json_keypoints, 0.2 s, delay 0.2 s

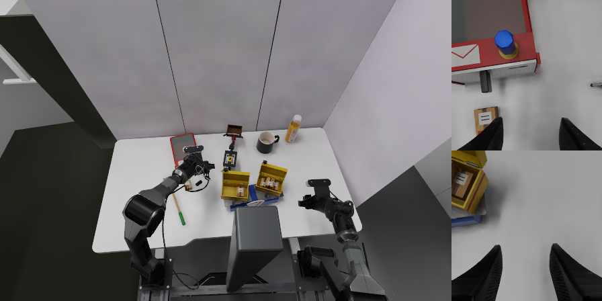R 212 -325 177, 52 2 -86, 3 -100 -1, 40. L 390 132 141, 41 2 -91, 7 -100 1, 46. Camera -127 34 1072, 55 -3 -84, -5 -100 0
{"right": {"points": [150.3, -326.8, 279.2, 211.6, -294.5, 176.7, 213.3, -354.5, 176.4]}, "left": {"points": [340.6, 129.9, 249.9, 392.6, 99.7, 141.0, 387.8, 165.2, 140.3]}}

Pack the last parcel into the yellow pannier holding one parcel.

{"right": {"points": [150.4, -326.8, 279.3, 211.6, -294.8, 176.7, 213.3, -354.3, 176.4]}, "left": {"points": [332.8, 160.9, 213.2, 387.4, 135.5, 104.3, 376.6, 200.6, 103.7]}}
